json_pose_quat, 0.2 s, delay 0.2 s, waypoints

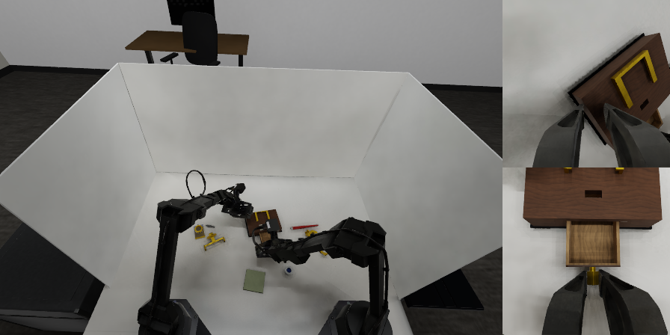R 308 -42 26, 50 9 -86, 19 -98 0, 13. L 439 59 45, 9 -50 -86, -35 -83 44, 21. Camera -114 69 943, 70 -3 -72, -1 -100 3
{"right": {"position": [0.308, -0.042, 0.026], "rotation": [0.024, -0.961, -0.091, -0.260], "gripper": 0.013}, "left": {"position": [0.439, 0.059, 0.045], "rotation": [0.245, 0.952, -0.161, 0.091], "gripper": 0.021}}

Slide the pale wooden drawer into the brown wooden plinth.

{"right": {"position": [0.317, -0.041, 0.025], "rotation": [0.025, -0.961, -0.089, -0.260], "gripper": 0.019}, "left": {"rotation": [0.242, 0.952, -0.164, 0.089], "gripper": 0.020}}
